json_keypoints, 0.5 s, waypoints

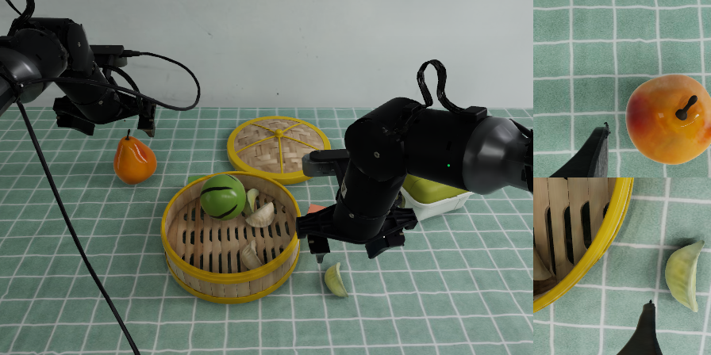R 330 -88 88, 15 1 -99, 9 -100 0, 66. L 563 267 127, 47 -2 -88, -5 -100 0, 99. Camera 14 27 513, 74 -2 -68, -2 -100 1
{"right": {"points": [312.3, -89.6, 206.3, 326.4, -45.8, 87.5, 334.4, -131.1, 87.8]}, "left": {"points": [507.0, 268.9, 232.7, 560.6, 207.2, 126.5, 566.0, 326.4, 127.1]}}

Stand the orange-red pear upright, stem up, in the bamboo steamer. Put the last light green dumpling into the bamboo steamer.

{"right": {"points": [321.4, -87.7, 139.4, 335.5, -43.9, 20.8, 343.4, -128.2, 20.8]}, "left": {"points": [525.2, 267.0, 139.4, 578.7, 205.2, 33.1, 584.2, 324.5, 33.6]}}
